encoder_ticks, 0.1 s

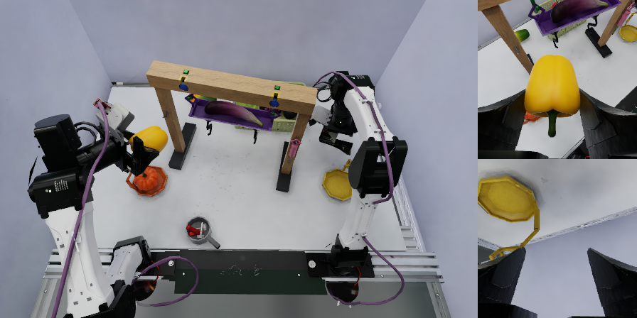R joints 2 117 112 -85 12 -63, 372 -360 150, -1 -21 -98, 90 -42 9, 92. L joints 15 51 81 -62 50 27, 211 240 361, 73 -59 -34, -63 -77 -1, 68. Camera -172 21 944, 51 -1 -86, 0 -100 1
2071,3382,3317,1077,2185,1334,92,2222,2633,2973,1339,2622,2351,68

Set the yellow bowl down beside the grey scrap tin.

2121,3423,3306,1042,2275,1393,92,2222,2633,2973,1339,2622,2351,27
